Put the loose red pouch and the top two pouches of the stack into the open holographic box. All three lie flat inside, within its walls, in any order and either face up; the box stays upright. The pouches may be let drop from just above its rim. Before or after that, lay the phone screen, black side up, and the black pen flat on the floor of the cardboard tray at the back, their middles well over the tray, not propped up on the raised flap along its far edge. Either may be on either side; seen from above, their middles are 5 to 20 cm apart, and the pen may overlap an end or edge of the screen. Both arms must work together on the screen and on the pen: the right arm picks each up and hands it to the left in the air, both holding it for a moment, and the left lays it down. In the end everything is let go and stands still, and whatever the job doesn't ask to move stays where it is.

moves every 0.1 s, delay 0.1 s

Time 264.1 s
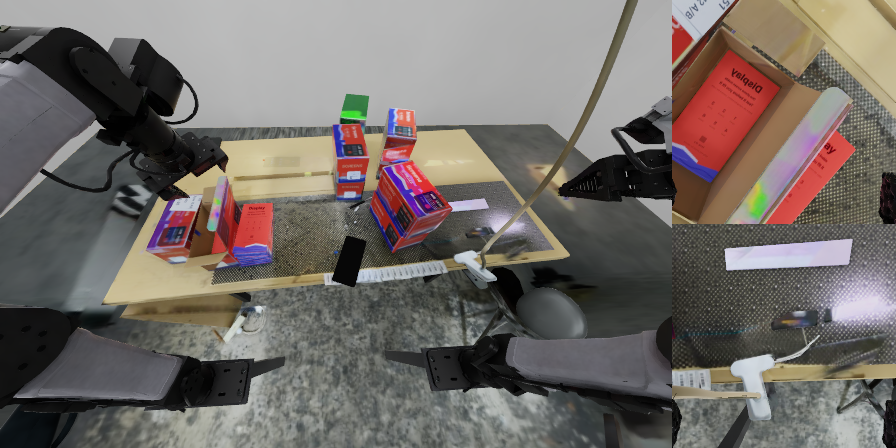C557 R618564310496588547600502506094 L428578328485593534570485570093

L539498499498514504500
L540500500497516505500
L540503501496517506500
L531505499496515506500
L525514497493516508500
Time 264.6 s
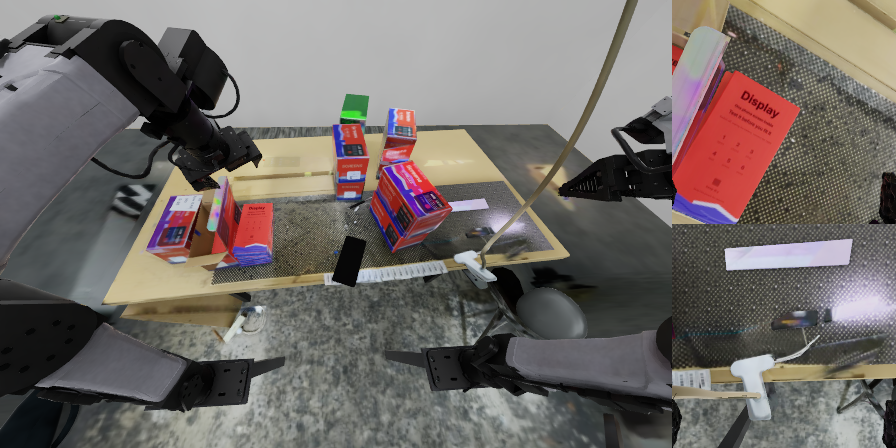C557 R618564310496588547600502506094 L446576332492592539583484553094

L521520496491517510500
L514528497488519513500
L508535495485519515500
L500539493484518517500
L495540492484518518500
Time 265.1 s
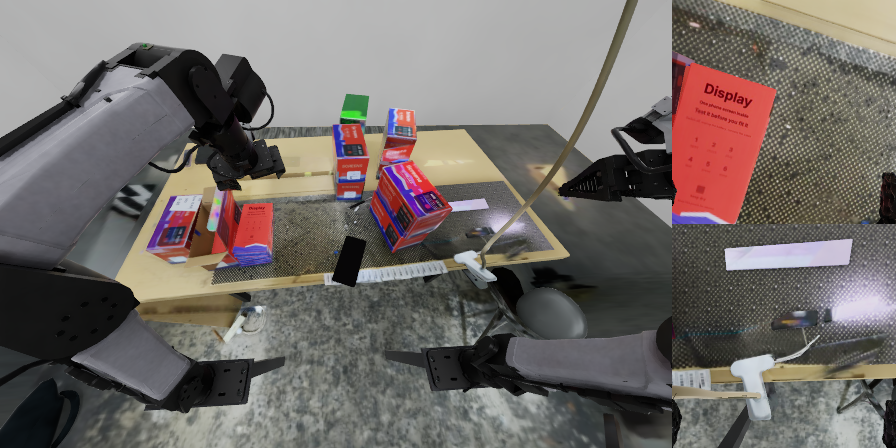C557 R618564310496588547600502506094 L454585334492594533594496535094

L491543490484517519500
L488546489485516519500
L488544488486514518500
L488537491490510514500
L490529494494507511500
